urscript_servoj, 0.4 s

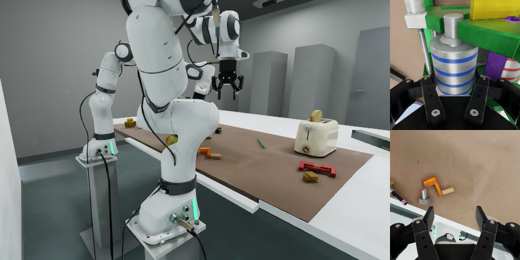R joints 34 -39 -14 -138 -10 100 2, 340 -305 273, 0 -1 -100, 42 -91 0, 67. L joints -31 18 -14 -98 10 98 46, 453 83 130, -17 26 -95, -98 -2 17, 57. Camera -346 -914 327, 62 75 -22, 77 -64 0
servoj([0.5991, -0.6724, -0.2477, -2.4057, -0.1737, 1.7428, 0.0406]) # right
rq_move(59) # right
servoj([-0.5475, 0.3058, -0.2388, -1.7132, 0.1674, 1.7089, 0.8093]) # left
rq_move(89) # left

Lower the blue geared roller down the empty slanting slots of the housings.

rq_move(60) # right
servoj([-0.5429, 0.3021, -0.2438, -1.7163, 0.1703, 1.7082, 0.8166]) # left
rq_move(59) # left
